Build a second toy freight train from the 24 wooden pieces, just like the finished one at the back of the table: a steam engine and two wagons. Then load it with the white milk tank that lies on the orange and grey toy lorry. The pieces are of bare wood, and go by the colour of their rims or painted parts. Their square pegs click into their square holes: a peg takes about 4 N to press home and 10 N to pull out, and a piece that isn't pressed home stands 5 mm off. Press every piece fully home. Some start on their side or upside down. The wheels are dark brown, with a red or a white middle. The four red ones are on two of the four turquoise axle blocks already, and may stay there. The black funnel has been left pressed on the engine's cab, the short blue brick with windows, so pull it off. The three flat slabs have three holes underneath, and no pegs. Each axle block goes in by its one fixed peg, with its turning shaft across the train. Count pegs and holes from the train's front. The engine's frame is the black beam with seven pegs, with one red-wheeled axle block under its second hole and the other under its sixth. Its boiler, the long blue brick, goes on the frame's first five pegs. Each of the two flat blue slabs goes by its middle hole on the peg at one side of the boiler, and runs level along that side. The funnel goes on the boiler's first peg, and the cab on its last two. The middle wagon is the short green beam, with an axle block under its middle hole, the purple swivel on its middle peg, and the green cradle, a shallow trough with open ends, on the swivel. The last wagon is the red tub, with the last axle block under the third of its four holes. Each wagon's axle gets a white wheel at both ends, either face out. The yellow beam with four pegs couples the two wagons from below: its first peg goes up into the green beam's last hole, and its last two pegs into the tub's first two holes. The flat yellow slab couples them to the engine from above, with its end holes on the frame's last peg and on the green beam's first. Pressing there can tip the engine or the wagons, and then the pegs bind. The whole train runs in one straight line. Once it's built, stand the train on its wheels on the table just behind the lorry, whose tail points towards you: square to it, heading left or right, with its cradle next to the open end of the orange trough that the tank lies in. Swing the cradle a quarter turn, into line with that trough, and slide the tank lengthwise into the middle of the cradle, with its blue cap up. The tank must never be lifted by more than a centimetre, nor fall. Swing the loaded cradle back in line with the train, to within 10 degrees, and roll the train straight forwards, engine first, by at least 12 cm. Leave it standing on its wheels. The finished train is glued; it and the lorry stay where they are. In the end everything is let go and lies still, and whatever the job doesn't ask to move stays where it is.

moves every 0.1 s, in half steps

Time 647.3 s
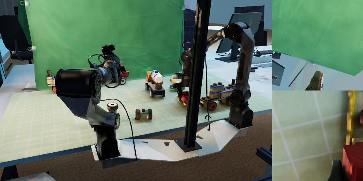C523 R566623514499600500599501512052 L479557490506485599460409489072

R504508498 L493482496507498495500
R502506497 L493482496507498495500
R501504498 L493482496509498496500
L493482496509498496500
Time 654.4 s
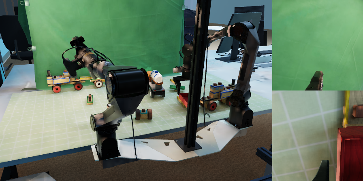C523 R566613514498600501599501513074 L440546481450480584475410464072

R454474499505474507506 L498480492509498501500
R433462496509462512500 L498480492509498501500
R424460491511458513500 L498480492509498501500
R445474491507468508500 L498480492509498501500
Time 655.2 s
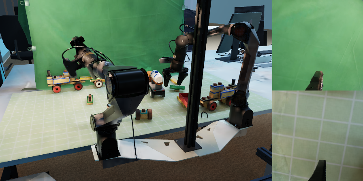C523 R547601512484598510587510548078 L439546481450480584476410464072

R441468477507466511500 L498480492509500501500
R450476478505470507500 L500480493509500501500
R446474473507468508500 L500480493509498501500
R438472471507466508500 L500480493509498501500
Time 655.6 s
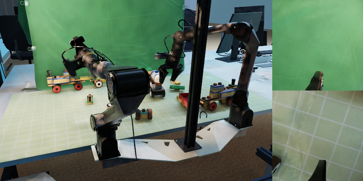C523 R539595509477597512577511563078 L439546481450480584475410464072

R446478473505470507500 L498480492509498501500
R440484472505468507500 L498478492509498501500
R432488470507466508500 L498478492509498501500
R435492472505470507500 L498478492509498501500
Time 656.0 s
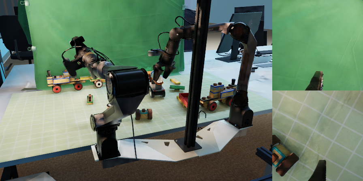C523 R530590505470595511564511576078 L439546481450480584475410464072

R427502471507470508500 L498480492509498501500
R418510471507470508500 L498480492509498501500
R409514470506468510500 L500480493509500501500
R408518467507468511500 L500480493509500501500
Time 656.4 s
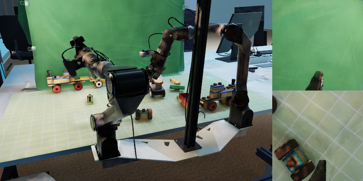C523 R518591501466593509550510586078 L439546481450480584475410464072

R409520465507468511500 L498480492509498501500
R407524462507468511500 L498482492509498501500
R429518470505476507500 L498480492508498502500
R431520467505478507500 L498480492509498501500
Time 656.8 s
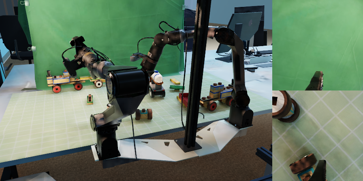C523 R506594496461592507536508593078 L439546481450480584475410464072

R429522463505476507500 L498480492509498501500
R418526454506472510500 L498480492509498501500
R435522464504478509500 L498480492509498501500
R437524461504478509500 L498480492509498501500
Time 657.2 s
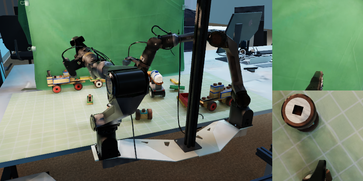C523 R496597490457590505523506597078 L439546481450480584476410464072

R436524456506478510500 L498480492509498501500
R433526452506476510500 L498480492509498501500
R440524456504478509500 L500480493509500501500
R449522464504482509500 L500480493509500501500
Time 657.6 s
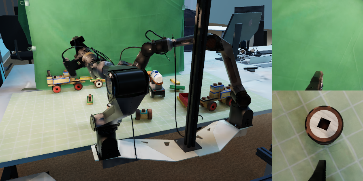C523 R488601483454589502511503599078 L439546481450480584476410464072

R458518469502486508500 L498480492510500499500
R463516472502488508500 L498480492509498501500
R468514475501490505500 L498482492509498501500
R473512479501492505500 L498482492509498501500
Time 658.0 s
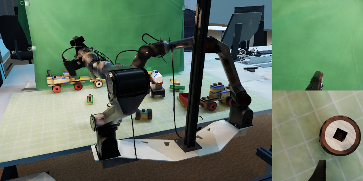C523 R483603480452588501505501600078 L439546481450480584475410464072

R476510481500492504500 L498480492509498501500
R478510482501492505500 L500480493509498501500
R478510482501492505500 L500480493509498501500
R478512482500494504500 L498480492509498501500
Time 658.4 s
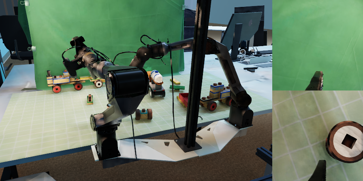C523 R481604478451587500501500600078 L439546481450480584475410464072

R480510486500496504500 L498478492511498502500
R484508491 L498478492511498502500
R488506493 L498478492511498502500
R489504496 L498478492511498502500
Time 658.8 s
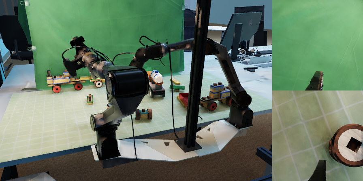C523 R480604477451587500500500600078 L439546481450480584475410464072

R489504496 L498478492511498502500
R491504495 L498478492511498502500
R493504496 L498480492509500501500
R495502497 L499486495507500500500
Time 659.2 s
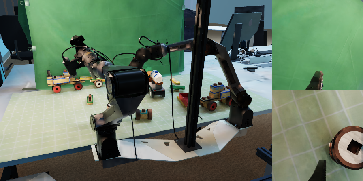C523 R480605477451587500500500600078 L439545481450478584475411462072

R495502497 L499490497
R495504497 L499494497
R495504497 L499494497
R495502497 L499494497
R496504495 L499494497
R496504495 L499494497
R495504497 L499496497
